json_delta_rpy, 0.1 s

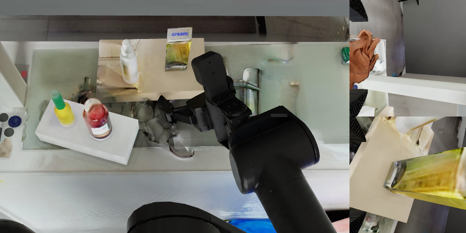R 441 -266 11, 68 36 -65, 47 -88 0, 105. L 260 222 164, 95 -15 -27, -15 -99 1, 105. Camera 5 -214 857, 40 -4 -92, -2 -100 3

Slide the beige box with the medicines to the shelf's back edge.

{"right": {"position": {"x": 0.4, "y": 1.6, "z": 0.1}}}
